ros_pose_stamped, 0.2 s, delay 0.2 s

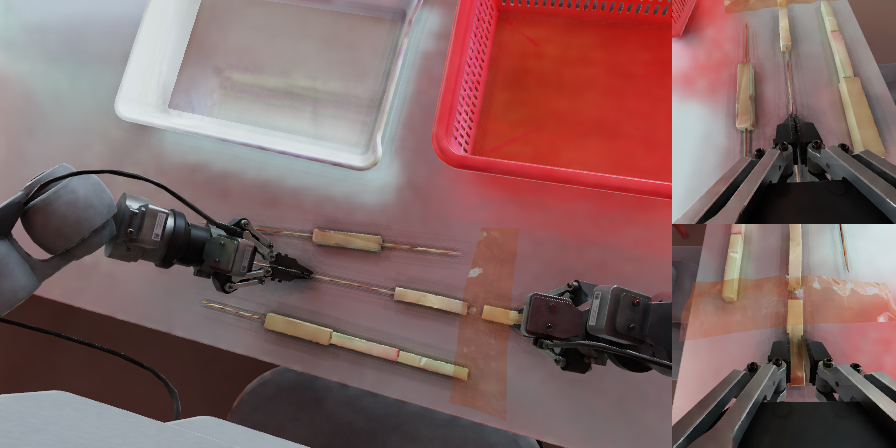R 230 -175 17, -2 53 -85, 100 3 0, 16. L 223 97 11, 2 -71 -71, -100 -2 0, 2. Camera 184 -164 845, 13 27 -95, 24 -94 -24
right_pose: {position: {x: 0.2296, y: -0.1748, z: 0.0170}, orientation: {x: -0.667, y: -0.692, z: -0.193, w: 0.197}}
right_gripper: {position: 0.0155}
left_pose: {position: {x: 0.2227, y: 0.0968, z: 0.0113}, orientation: {x: 0.661, y: -0.646, z: 0.274, w: 0.267}}
left_gripper: {position: 0.0017}

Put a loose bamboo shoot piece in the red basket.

right_pose: {position: {x: 0.2298, y: -0.1941, z: 0.0730}, orientation: {x: -0.671, y: -0.689, z: -0.190, w: 0.196}}
right_gripper: {position: 0.0046}
left_pose: {position: {x: 0.2219, y: 0.1082, z: 0.0649}, orientation: {x: 0.661, y: -0.646, z: 0.274, w: 0.267}}
left_gripper: {position: 0.0000}
